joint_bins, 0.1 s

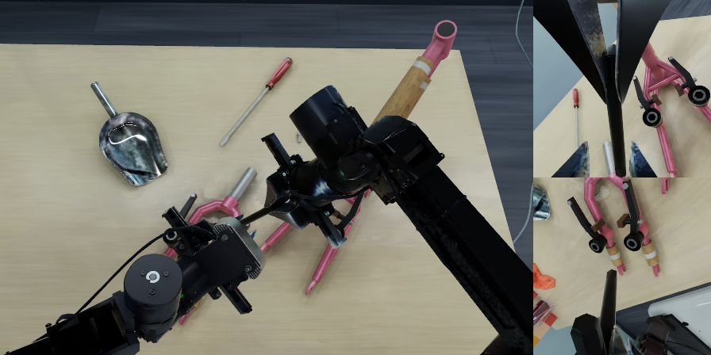R joints 38 98 113 -78 -17 91, 278 -18 267, 12 51 -85, -73 -54 -42, 11. L joints -59 60 43 2 -19 27, 250 25 255, 76 -59 -27, -64 -59 -49, 27. Camera -11 -6 849, 50 0 -86, 0 -100 0

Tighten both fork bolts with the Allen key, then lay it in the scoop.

128 128 128 127 128 128 0 133 131 125 138 137 127 82
